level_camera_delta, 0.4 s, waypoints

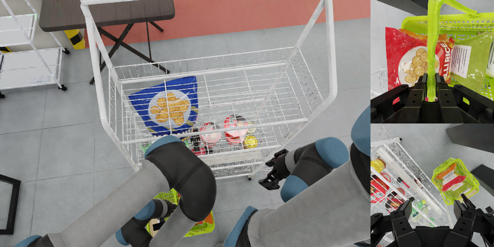R 285 821 193, -26 97 4, -48 -9 -88, 67. L -35 1183 109, 42 91 8, -89 42 -19, 11. Camera 1651, 0 91 42, 100 -1 0

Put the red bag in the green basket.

R500500500500500500501 L489586501500500500489
